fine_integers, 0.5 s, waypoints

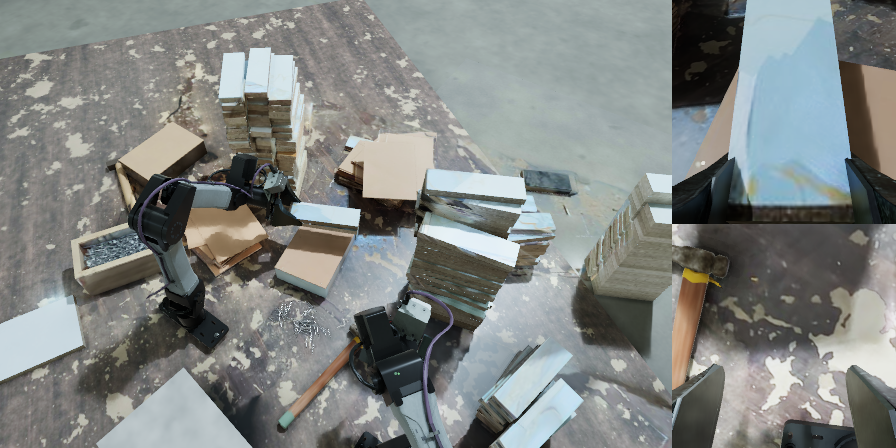R 153 -192 201, 63 8 -77, 14 -99 1, 69. L 372 234 135, 44 -88 -18, -90 -44 -2, 51. Camera -178 -267 1103, 48 33 -81, 58 -82 1
15331,-19242,20109,-29147,-2123,-10415,6947,37205,23405,13486,16979,-10816,14309,5078

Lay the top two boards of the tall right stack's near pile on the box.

15344,-19264,20121,-29195,-2237,-10330,7044,36803,23115,11995,17168,-10461,13862,955
